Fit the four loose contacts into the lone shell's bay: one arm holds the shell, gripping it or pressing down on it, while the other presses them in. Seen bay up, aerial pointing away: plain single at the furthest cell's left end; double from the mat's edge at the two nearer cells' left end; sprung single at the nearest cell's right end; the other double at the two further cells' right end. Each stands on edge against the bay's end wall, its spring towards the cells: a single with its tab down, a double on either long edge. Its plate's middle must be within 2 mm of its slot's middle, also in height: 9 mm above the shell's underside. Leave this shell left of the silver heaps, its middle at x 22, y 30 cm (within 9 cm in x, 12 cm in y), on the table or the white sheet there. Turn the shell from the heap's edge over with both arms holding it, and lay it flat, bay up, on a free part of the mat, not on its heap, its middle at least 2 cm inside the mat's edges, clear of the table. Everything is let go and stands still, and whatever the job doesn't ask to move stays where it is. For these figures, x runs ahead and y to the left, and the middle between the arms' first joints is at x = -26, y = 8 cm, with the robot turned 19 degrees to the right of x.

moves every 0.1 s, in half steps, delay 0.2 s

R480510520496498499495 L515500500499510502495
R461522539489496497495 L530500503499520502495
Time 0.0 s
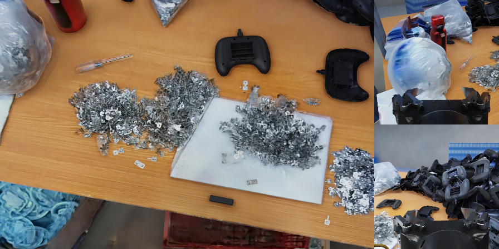C572 R613713295480526594598499521088e575735162 L393722327543561566585498447088e352675188

R447522549488496495500 L534500506499524502495
R465510534493498496500e528480495 L519502503499516502500e491468527
R463512532493496498495e535472493 L519500503499516504494e491466529
R459526540487496497495 L527504501497522505495
R446528547487494497500 L534502504499524504495
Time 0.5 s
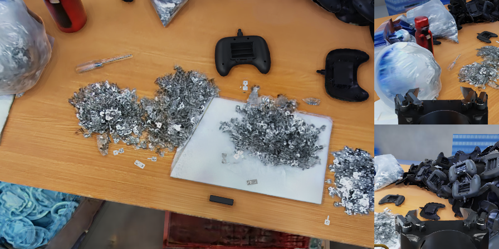C572 R605717303479534592597498523083e580733164 L400722328552563558575499434082e350671194

R465510532493496496500 L519500503499514502500
R464518530491496496495e561438488 L521500503499516502494
R457528540487496497495 L527502501499522502494
R445532543486494495500 L534502504499524502494
R466520527491496496500 L519502503499514502500
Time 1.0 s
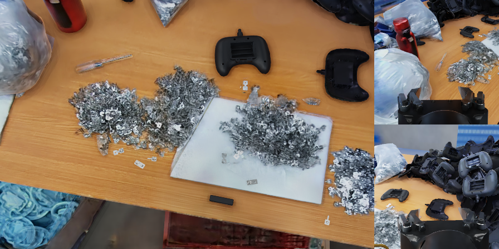C572 R595722313478543588597498526076e593722164 L407722328560565547562500421074e348668203

R466516529491496496495e552442524 L519502503499516504494
R459522542489498497495e562430542 L527504499499522504494
R452528546488496495500 L533502502499524502495
R469520531491496496500 L519502501499514502500
R469516533491498498495e537450548 L519504501499516502494
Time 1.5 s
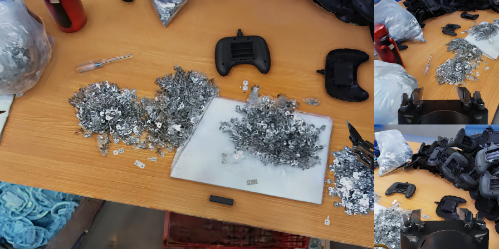C572 R583728323476552582596498529070e608707172 L415723328566567534546500411065e347667213

R464520543489498497495e542440568 L528506497497522503495
R456524545488496495500 L533506500497524505495
R475514531493498496500 L521504501499516502500
R471514532493496498495e518462560 L521504501501516502494
R464520544489498497495e519452580 L526508497499520504494
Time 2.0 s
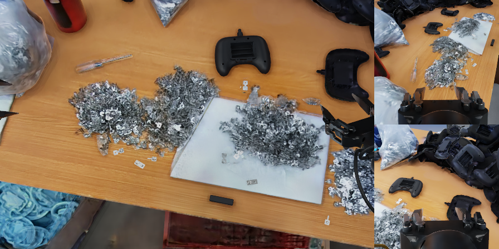C572 R573733333475560576595498532065e617695188 L422724328569569521529499404058e348665224

R459522550488498495500 L534510495498524507495
R474512534493498496500 L522508496499516504500
R474512534493496496495e502464564 L526510495502512508500
R466518544488496495495 L535516491502514516500
R458520552488498495500 L552516486503518518500
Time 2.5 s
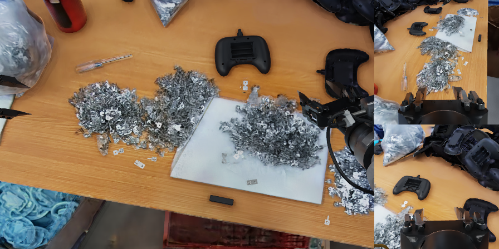C572 R563738342475567570594499535060e619687206 L428725327568572509514500401051e349664234

R477512537493500496500 L537504492503512512500
R476514535493498496495 L533508491503510512500
R468520543491498496495 L538516488505514517500
R457522550488496495495 L551518483505518519500
R480514534493498496500e479458561 L536510487505512511500
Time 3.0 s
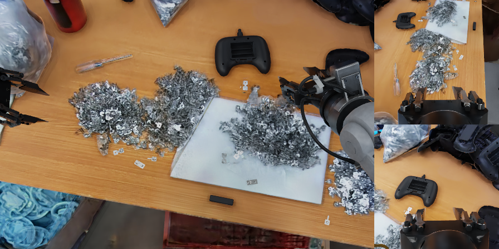C572 R553743352475574562593500537054e617679224 L436730325558581504503503400051e351663241

R501500518 L539516482504514514495
R509500504 L546530478504518522495
L550524477505518517500
Re498466509 L545524476505518517500
Re499456511 L549530475504520524500
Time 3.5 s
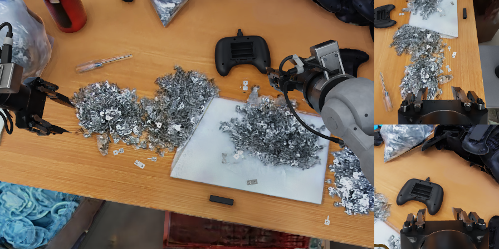C572 R549746357475577559592500539050e614673235 L447735320545589500488506401047e355662252

R502496501 L547524475503518518500
L547524473503518518500
R500504500 L549532475504520524500
Re495456512 L547524473503520518500
Re495450512 L542524477503518518495
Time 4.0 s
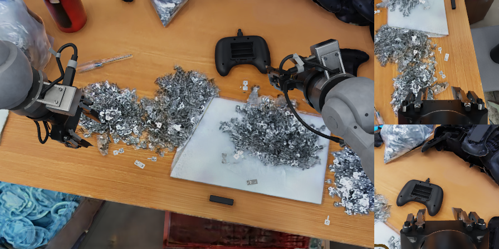C572 R549746357475577559592500539050e614668236 L459741315527596498473506404046e364659265

R507496502 L540528479506516521495e564464562
L543526474503518518500e569458559
R501502498 L519514487501510512500
Re492460510 L515510494503506510500
Re490456511 L519512493503508510500
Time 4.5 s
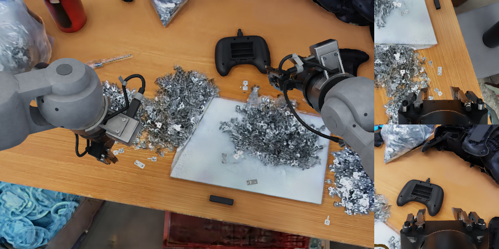C572 R549746357475577559592500539050e613663238 L470748310511599497458502409042e379652280

R502498501 L516512492503508510500
L513510495502506508500e546454517
L508508498502506508500
Re490466509 L508506498502504508500
Re490462511 L510506497502504506500
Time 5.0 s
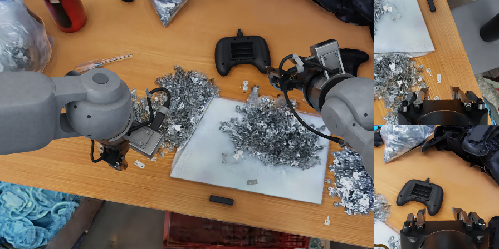C572 R549746357475577559592500539050e612659239 L474750307504600498452500412042e390642286

R504496501 L510506497503506505500
L510506497502504506500e539466506
L503504497e528472503
Re493480506 L499500504
Re493482506
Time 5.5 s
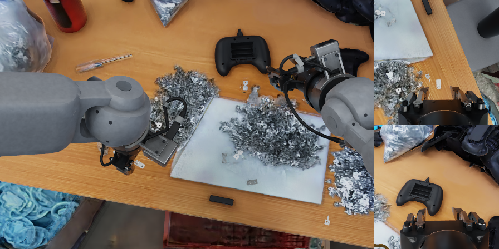C572 R549746357476577559592500539050e611655240 L477752306499600499449499414042e398637289

hold
hold
hold
hold
hold
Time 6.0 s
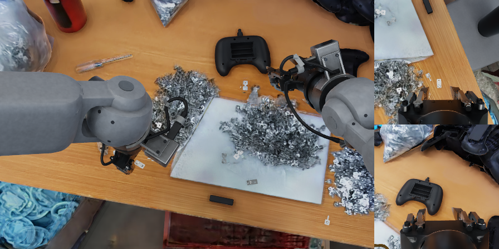C572 R549746357476577559592500539050e611653240 L477752306499600499449499414042e399635289

hold
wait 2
R487522507500502500500 L496512501499500498495
R479538514 L494522502499500498495
R480546511498502501500 L492526500500500500490e515486502
R496528507 L496518499500500500490e525472500
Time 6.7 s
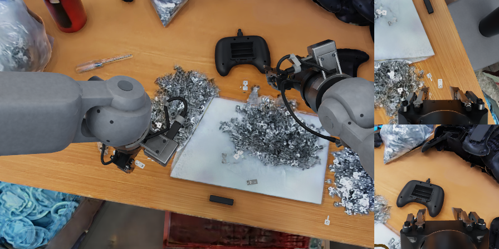C572 R547748358475577559592500538050e610654242 L477753307500600500449500414039e399635289

R498522509 L492512502501500502490
R499522511 L494514502501500502490
R498524509e487500520 L496516499500500500490e523480500
R500520508e488496516 L497514497500500500493e529472499
R502514508 L492508502
